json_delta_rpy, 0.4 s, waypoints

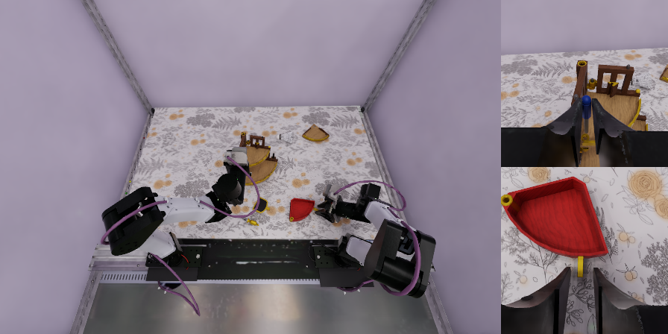R 177 -244 27, 39 77 -51, 89 -45 0, 25. L 320 57 217, 99 -8 9, -8 -100 1, 10. Camera -121 10 858, 51 2 -86, 1 -100 -2

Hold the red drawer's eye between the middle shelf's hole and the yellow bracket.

{"right": {"position": {"x": -1.0, "y": 5.7, "z": -6.6}, "rotation": {"roll": 0.5, "pitch": 0.5, "yaw": 0.0}, "grip": 0.31}, "left": {"grip": 0.00}}
